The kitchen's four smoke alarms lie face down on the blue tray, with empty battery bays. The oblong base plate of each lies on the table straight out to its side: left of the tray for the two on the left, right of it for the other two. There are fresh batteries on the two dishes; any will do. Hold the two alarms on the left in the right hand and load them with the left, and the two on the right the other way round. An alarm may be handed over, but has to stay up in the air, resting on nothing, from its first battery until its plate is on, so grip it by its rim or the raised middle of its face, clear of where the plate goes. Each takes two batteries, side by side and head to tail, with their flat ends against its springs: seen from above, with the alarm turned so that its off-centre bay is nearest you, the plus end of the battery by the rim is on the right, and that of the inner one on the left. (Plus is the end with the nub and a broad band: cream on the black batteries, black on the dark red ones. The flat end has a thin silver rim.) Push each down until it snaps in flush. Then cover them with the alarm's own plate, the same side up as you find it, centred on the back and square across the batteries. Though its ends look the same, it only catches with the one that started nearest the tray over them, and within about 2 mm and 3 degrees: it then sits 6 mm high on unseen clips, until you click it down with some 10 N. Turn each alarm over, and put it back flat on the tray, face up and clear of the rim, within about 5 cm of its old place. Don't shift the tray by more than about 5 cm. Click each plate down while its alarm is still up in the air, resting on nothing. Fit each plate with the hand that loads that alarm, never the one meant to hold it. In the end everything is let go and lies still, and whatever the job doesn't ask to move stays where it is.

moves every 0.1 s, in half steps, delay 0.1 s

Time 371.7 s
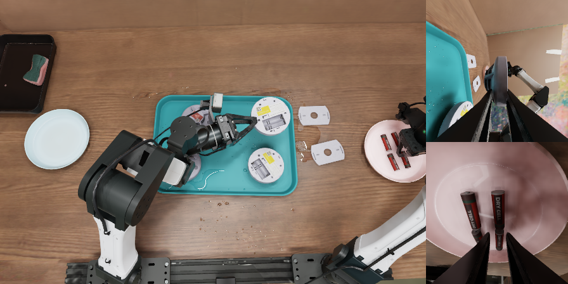C570 R631699313499598483598504518027 L524668324594501534506401488022

R507508495496502496500
R505504494496502496500
R507500495496502494500
R507498495496502494500
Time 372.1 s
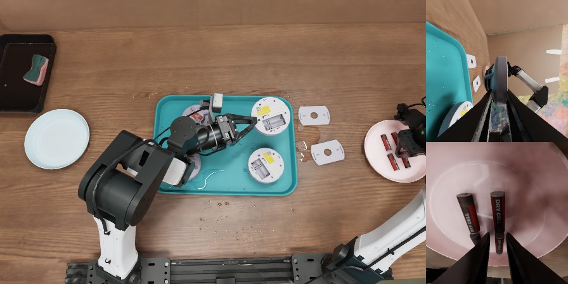C570 R631700313499598483598504518027 L524668324594501534506401488022

R507498495496502494500
R507500495496502494500
R507500495496502496473
R504498496497502496473
R504498497497502496488
R504498497499502497488
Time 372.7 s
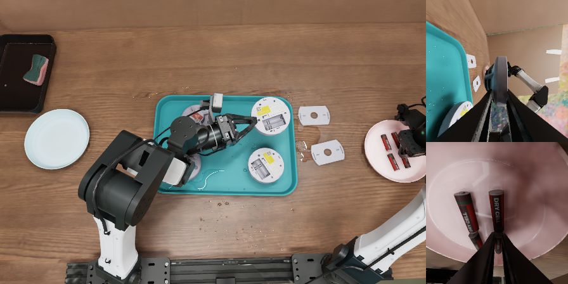C570 R631700312500598482598503518013 L524668324594501534506401488022

R504498497499500497488
R504498497
R502498496
R502498496
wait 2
R501472498
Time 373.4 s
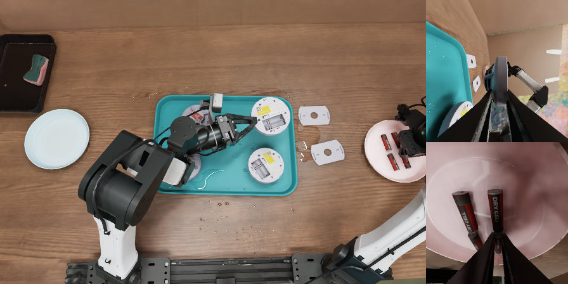C570 R631700312500598482598503517013 L524668324594501534506401488022

R502448501
R468408524506482501490
R442374563518466500490
R401366587529444501490
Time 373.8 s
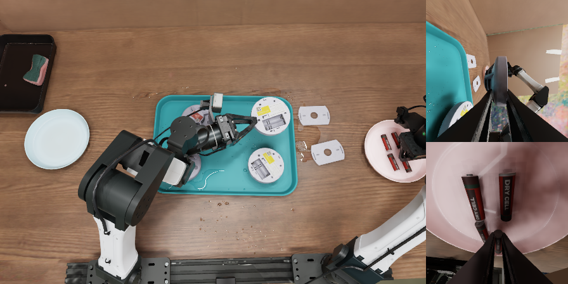C570 R628696309498597475598507520013 L524668324594501534506401488022

R371376599535428502490
R348394581531418509490
R337406565529416514490
R329412540525414517490
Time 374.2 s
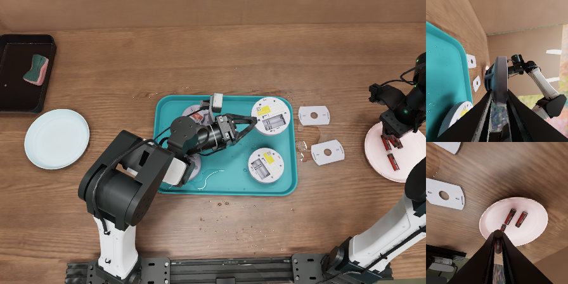C570 R612682321506599485587502549013 L524668324594501534506401488022

R324414523524412519490
R320414503523410520490
R320416489522408520490
R320418472521406521490
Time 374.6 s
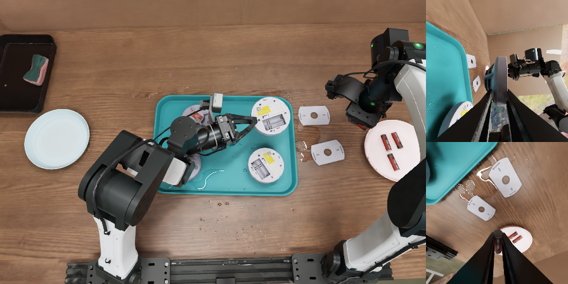C570 R582669326505600499552498586013 L524668324594501534506401488022

R322422459521406521490
R325434456520404523490
R328446460520402523490
R340470472518408522490
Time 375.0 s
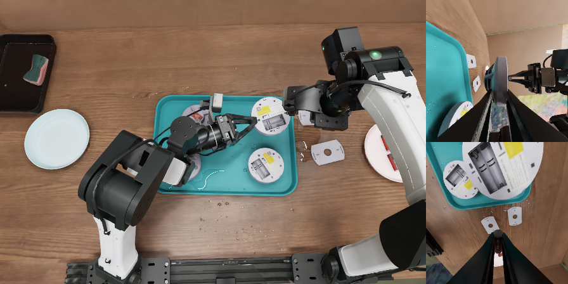C570 R555660320497600508505492600013 L524668324594501534506401488022

R350488484516416521490
R394498488510444516490
R432504489503468513490
R462504490497484510490
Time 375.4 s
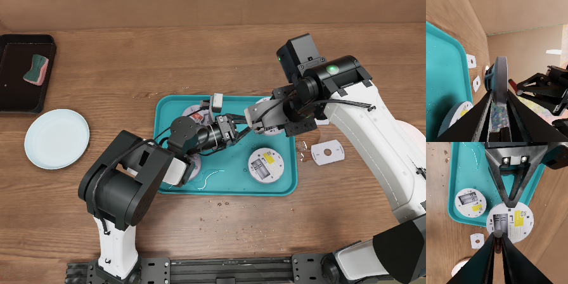C570 R535660319488598514470483594013 L524668324594501534506401488022

R473500491497490510490
R477496493497490510490
R477494493497492510490
R477494493497492510490
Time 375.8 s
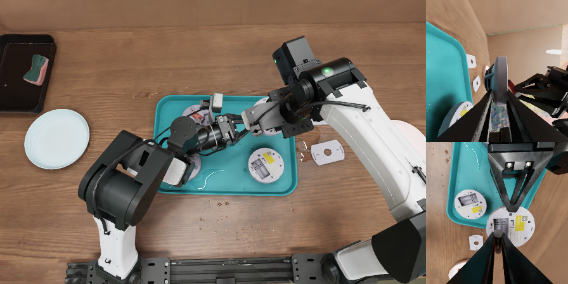C570 R534661318488598513468483593013 L524668324594501534506401488022

R477494493497492510490
R480494495498492508490
R486494497499496506490
R491494500
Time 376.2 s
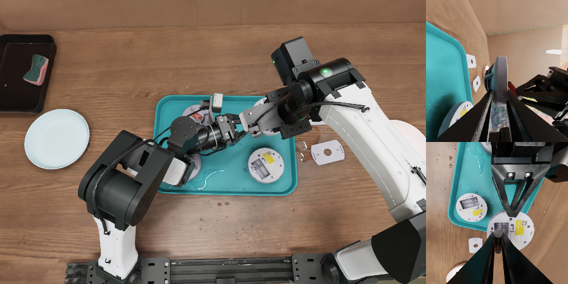C570 R532661317485598512466484593013 L524668324594501534506401488022

R495494502
R498494504
R500494504
R500494504
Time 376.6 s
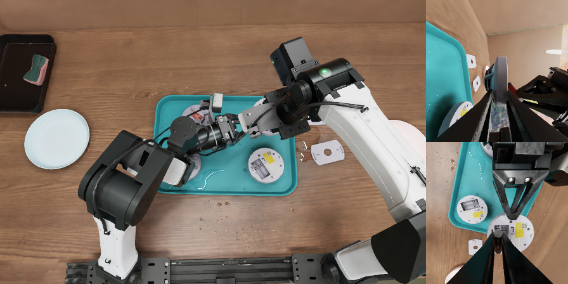C570 R531661317483598511465484592013 L524668324594501534506401488022

R501496503
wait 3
R503504504499500497490
R504512506498502495490
R505516507496502494490
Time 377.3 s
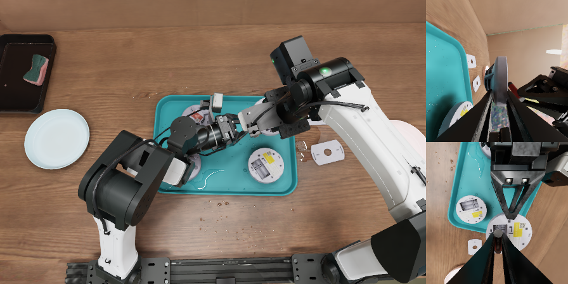C570 R531660317482598511465483592013 L524668324594501534506401488022

R509520504496502494490
R509516504
R511514505498500495490
R513514504
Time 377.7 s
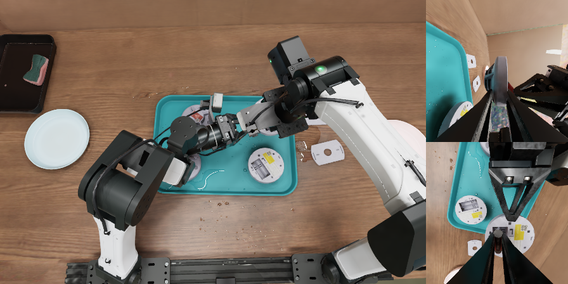C570 R531662318483598509465485593013 L524668324594501534506401488022

R516514503496500496490
R516512503
R518510504
R517510506
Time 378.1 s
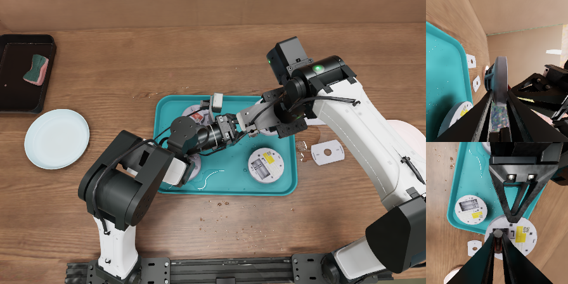C570 R531664318484598508464487592013 L524668324594501534506401488022

R514510503497502496490
R513514500
R513514502
R511512501
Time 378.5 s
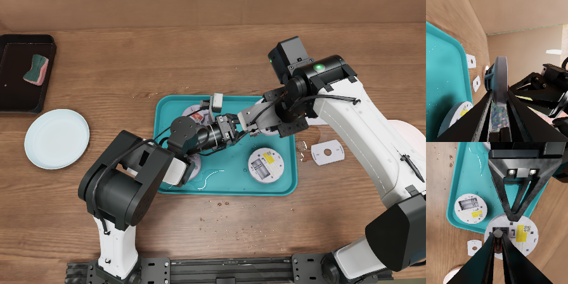C570 R532664319484598508464487592013 L524668324594501534506401488022

R512512499
R512512499
R512510499
R512510499
R512510499
R510510498
R508510497
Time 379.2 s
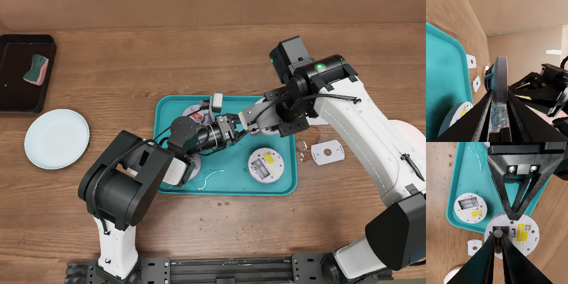C570 R532664319484599507465487593013 L524668324594501534506401488022

R505508498
R503506499
R503504499
R503504499
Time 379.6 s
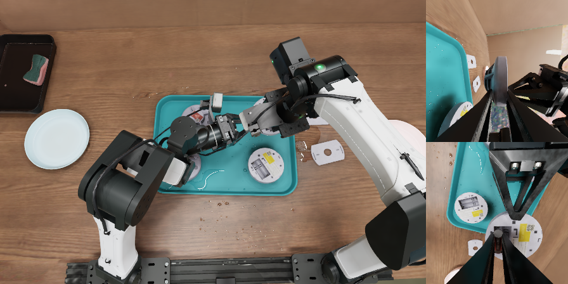C570 R533665319485599507465488593013 L524668324594501534506401488022

hold
R501500498498500499514
R502498501500500500511
R502482501504500502508
R500466500509500504500
R496458500513500504500
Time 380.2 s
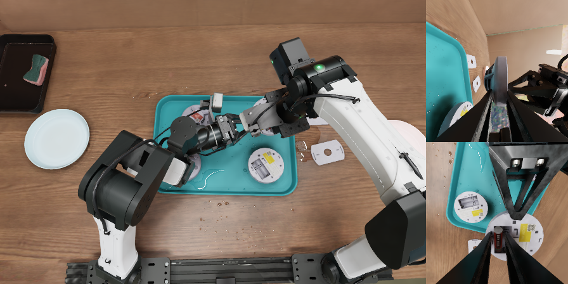C570 R533666319486599507465489593023 L524668324594501534506401488022

R492450498518502504500
R492450498518502504500
R495458497513502504500
R493468496509500504500
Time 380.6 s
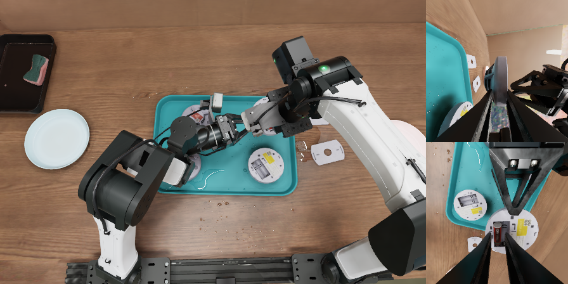C570 R534663319486598510465485592023 L524668324594501534506401488022

R491474496507500504500
R490472497506500505500
R490472497506500505500
R490474497506500505500
R492478498506502505500
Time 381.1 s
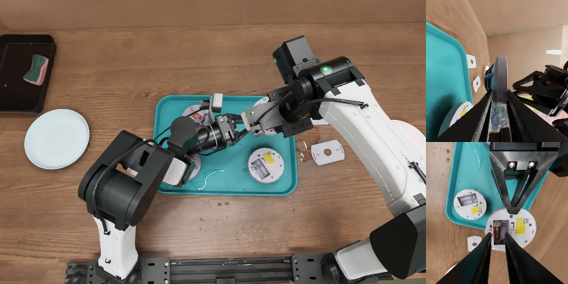C570 R534662319486598512465484592023 L524668324594501534506401488022

R494486499
R496494500
R497498501
hold
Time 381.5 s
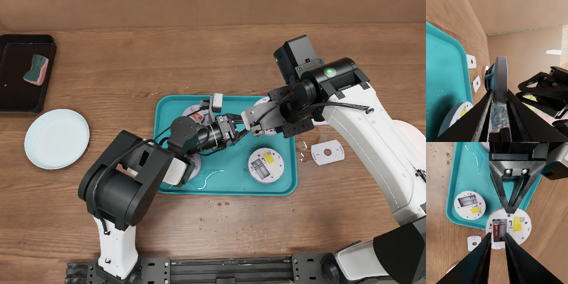C570 R533659318485598514466481592023 L524668324594501534506401488022

hold
hold
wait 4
R491510500496498500485
R486522497490496502485
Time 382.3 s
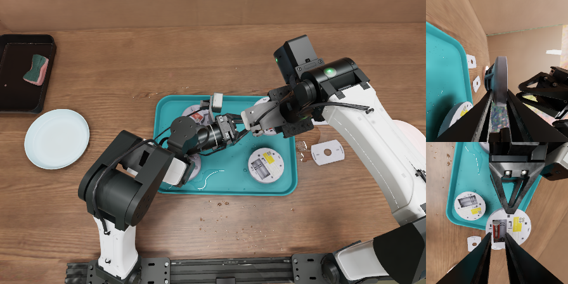C570 R533659318484598514466481592019 L524668324594501534506401488022

R487532498488496501494
R492542498486498497500
R496548498485498495500
R499550497483498494500
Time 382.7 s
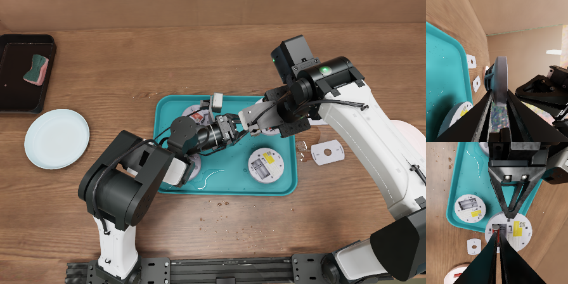C570 R532661318483598512465483592006 L524668324594501534506401488022

R503558495481498493500
R508562493479500492500
R510574489477500489500
R512588484472500489500
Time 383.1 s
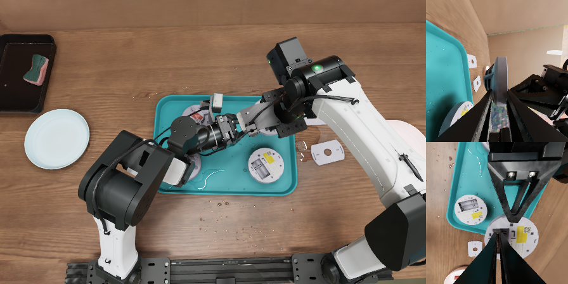C570 R531665318484599507465488593006 L524669324594502534506401489022

R513580482475500488500 L501494498
R513566482478500489500 L501494498
R513562482480500490500 L500490500
R515562483480500490500 L500490500
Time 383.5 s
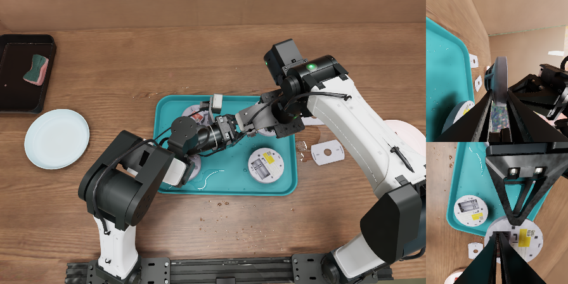C570 R531668319485599504465491593006 L524670324594503535507401490022

R513542487486500493500 L503490499
R509520491494500495500 L503492499
R505500494501498498500 L503492499
R502480496506500501500 L501494498
R504470496510500503500 L501502498
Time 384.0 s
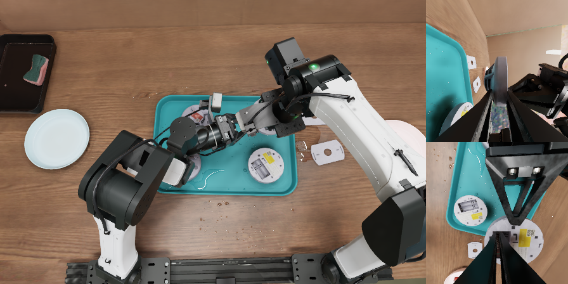C570 R531666319484599505465489593006 L524668324594501535506401487022

R505456494513500504500 L503508499
R516458499515500501500 L501510503
R525468503513502495500 L498514504496498504490
R530484506511502492500 L498512504496496503490
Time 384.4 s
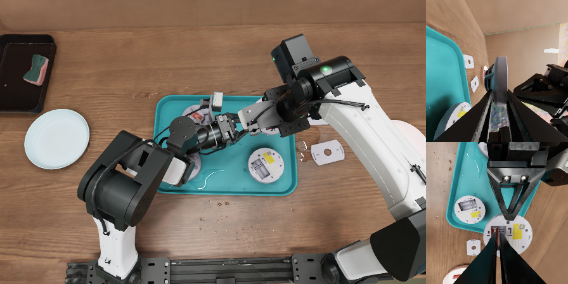C570 R531659318481597513466481592006 L524667324594500533504401487022

R532492507507502490500 L498508504
R536492509508502488500 L498508504
R536492509508502488500 L498506504
R536492509508500488500 L499506502
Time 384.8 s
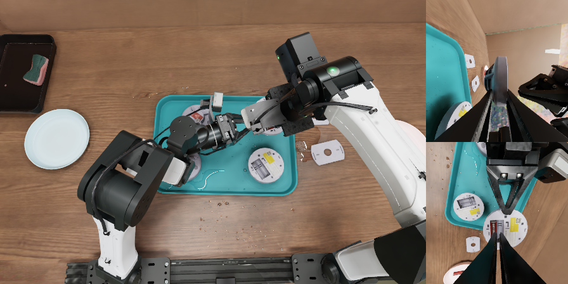C570 R533658319483597516466479592006 L524667324594500533505401487022

R534490508510500489500 L497506501
R531492509507500490500 L498506499
R527496504504500491500 L499506497
R522500504504500491500 L499506497
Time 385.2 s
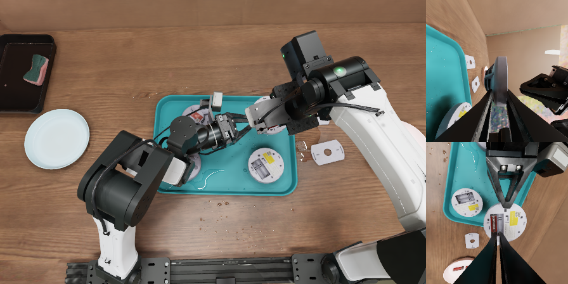C570 R535656320484597519466477591006 L524667324594500534505401487022

R521500503504500493500 L499506497
R521500503504500493500 L499506497
R519500503504500493500 L500506496
R515502501501500494500 L499506497
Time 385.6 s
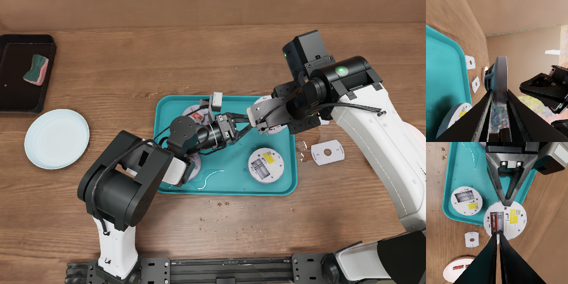C570 R536656320485597519466477591006 L524667324594500534505401487022

R511504501 L499506497
R507504499 L499506497
R503504499 L499506497
R501504498 L499506497
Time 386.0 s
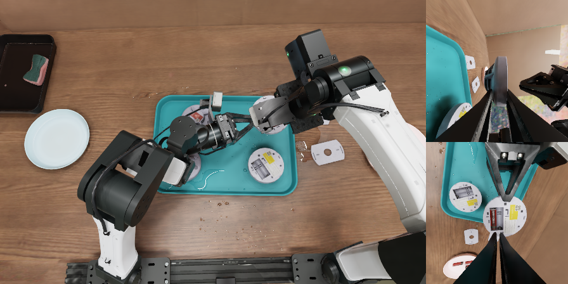C570 R538656321487597521465476591006 L524667324594500534505401487022

R499504497 L501504498
R499504497
R499504497
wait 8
R522508500497512501500
R546510502496524504500
R598514504494552508500
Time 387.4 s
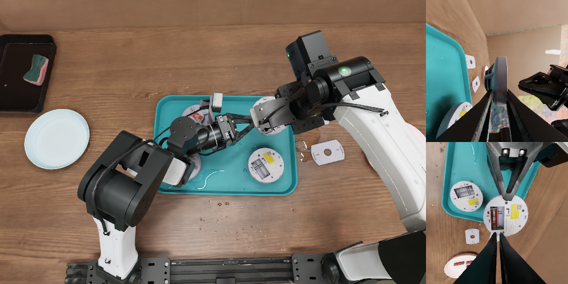C570 R540657320489597519467478592006 L524667324594501534505401487022

R636510505492574512500
R656516510492594516500
R656526514493604519500
R652540517492610521500
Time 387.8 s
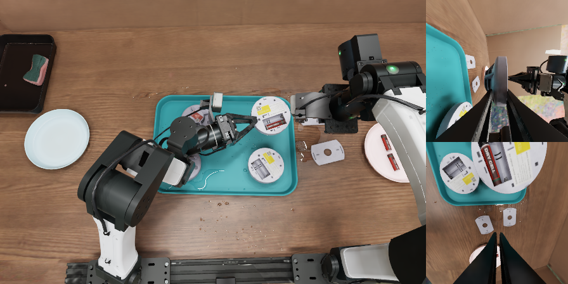C570 R564661321494598517507484598006 L524667324594501534505401487022

R649550518493614523500
R649564511490614524500
R648574502488616525500
R644576488490614524521
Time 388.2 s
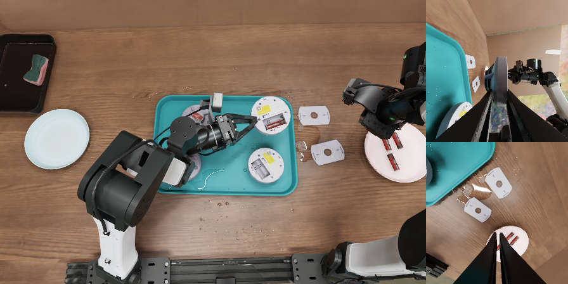C570 R592668323497598517564489576006 L524667324594501534505401487022

R643578481493612523521
R616588477497590521510
R590598480497570519500
R546588487497540516500
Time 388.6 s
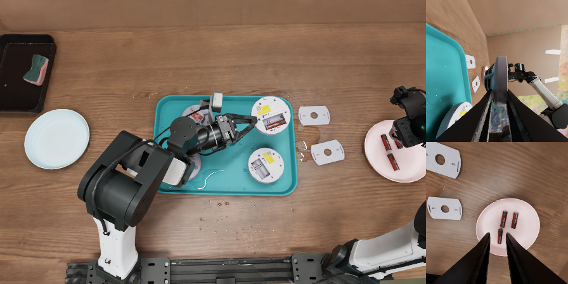C570 R617681319499599516595496531026 L524667324594501534505401487022

R521574495498520513500
R504544502501508507500
R497524505501504507500
R497514505502504505500
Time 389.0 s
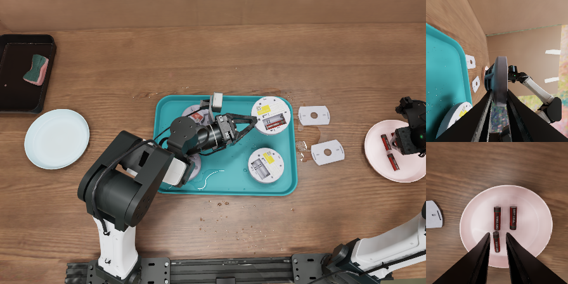C570 R622690317497599515598500520026 L524667324594501534505401487022

R498512508502504505500
R499512506
R499512506
R499508506
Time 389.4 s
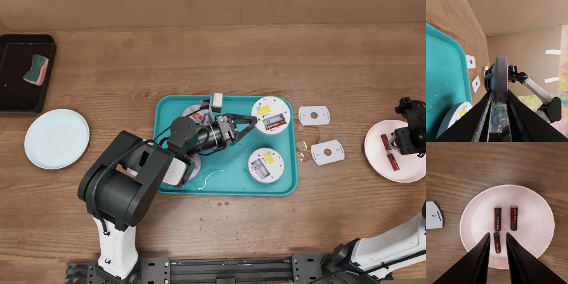C570 R622691318496599515598501519026 L524667324594501534505401487022

R500504504
R500500504
hold
hold
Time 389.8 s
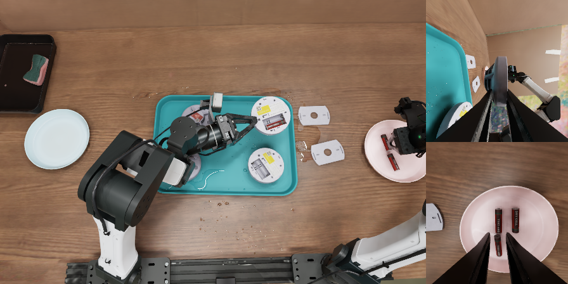C570 R621692318495599515598502518026 L524667324594501534505401487022

hold
R504510502
R505520503
R503520499
R496522494
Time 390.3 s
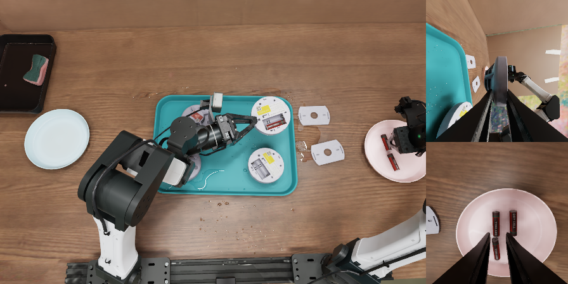C570 R622693319496599516598501518026 L524668324594501534505401487022

R495522493
R493524492
R494526490
R494520490
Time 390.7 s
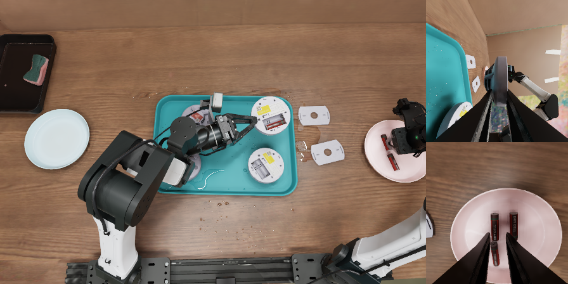C570 R623696320496599517598501518026 L524668324594501534505401487022

R494520490
R493520492
R493518492
R494512490
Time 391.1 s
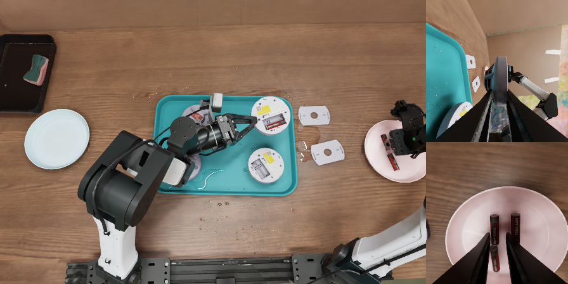C570 R622698319496599517598501518026 L524668324594501534505401487022

R495508493
R495506493
R495506493
R495506493
R496504494497498501473
R497502496498498499473
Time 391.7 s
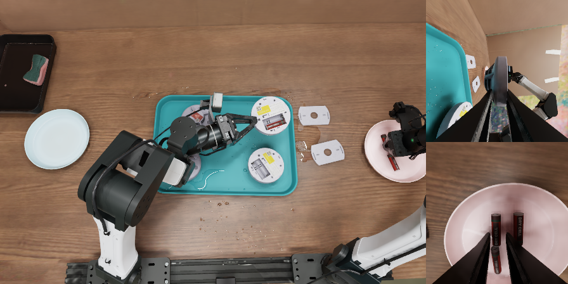C570 R622699319495599516598502518026 L524668324594501534505401487022

R499502497500498500488
R499502497500500500488
R499502497500500500488
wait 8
R499478497
R502452496498500499490
R472412515499480493490
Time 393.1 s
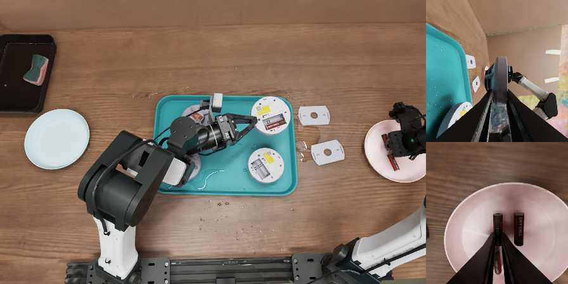C570 R621699318494599514598504518013 L524668324594501534505401487022

R447372543503460484490
R415358572511432472490
R390362582516414468490
R373382562513404469490
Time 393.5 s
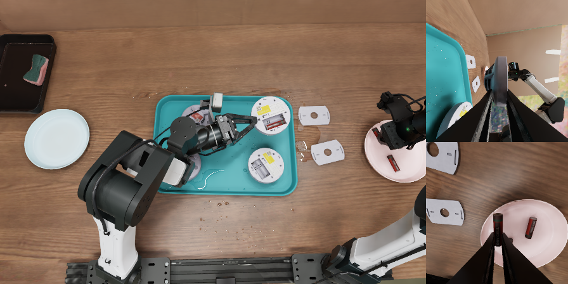C570 R608687321492599508592504539013 L524668324594501534505401487022

R369392545511402468490
R368388529513400469490
R367384517516400468490
R367382504518398469490
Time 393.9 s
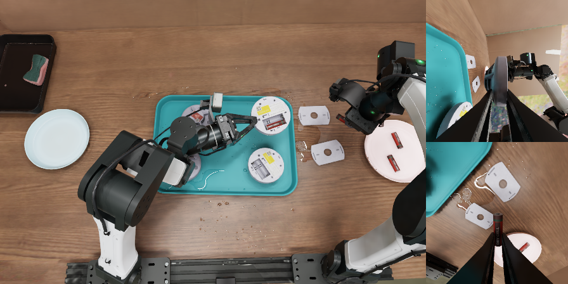C570 R585676326497600505564498576013 L524668324594501534505401487022

R368384493519398469490
R368400491519398471490
R368414491520400472490
R379444501519412476490
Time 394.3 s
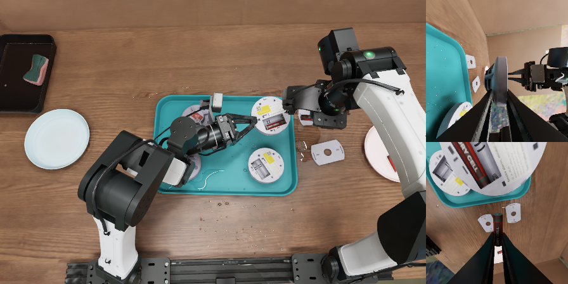C570 R557663323505599509506490599013 L524668324594501534505401487022

R387466507520424478490
R429482514517452484490
R459496515512476488490
R488494516509490491490
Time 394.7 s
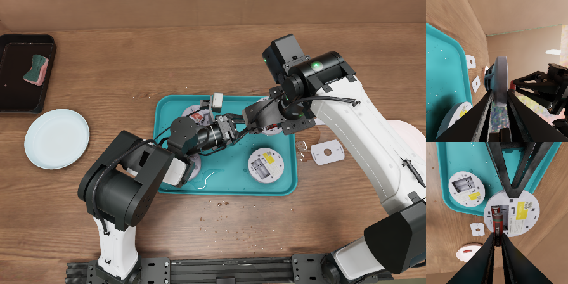C570 R539661321507598517468486594013 L524668324594501534505401487022

R500488513508496493490
R501486512507498495490
R499484511508498497490
R499484511508498497490
